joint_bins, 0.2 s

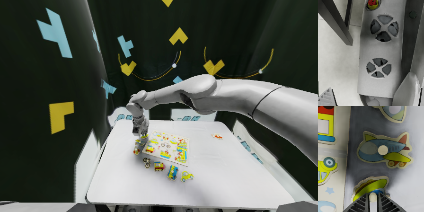R joints 21 14 -122 -52 -3 10 60, 426 130 30, 30 -4 -95, 15 99 0, 10. L joints 150 2 0 -146 -14 51 10, -117 216 -151, 24 -1 -97, 12 -99 4, 119. Base. Camera -118 24 598, 86 -1 -51, 0 -100 1

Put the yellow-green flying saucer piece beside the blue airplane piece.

126 129 127 130 127 128 127 8 128 128 128 128 128 128 128 254 128 128 128
